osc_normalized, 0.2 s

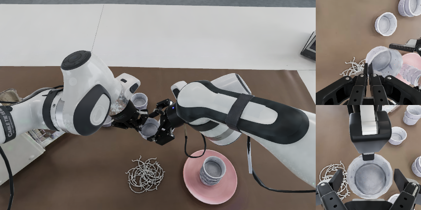R 482 35 164, 1 70 -71, 100 -2 -1, 88. L 482 72 167, 3 -32 -95, 7 -94 32, 5. Camera 151 16 792, 56 -2 -83, 0 -100 2

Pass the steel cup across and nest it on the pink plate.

[0.000, 0.003, -0.001, 0.005, 0.003, 0.004, -0.09, -0.004, 0.002, 0.003, 0.001, 0.003, -0.001, 1.00]
